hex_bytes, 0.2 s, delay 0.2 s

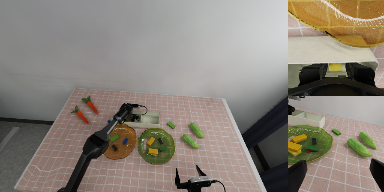R 245 769 204, -4 30 95, 98 -17 10, 100. L -85 878 575, 2 96 28, -100 -1 10, 36. Camera 903, 2 73 68, 100 -3 0

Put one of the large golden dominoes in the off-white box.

8008008008008008000007B17B766E85378A851A3B
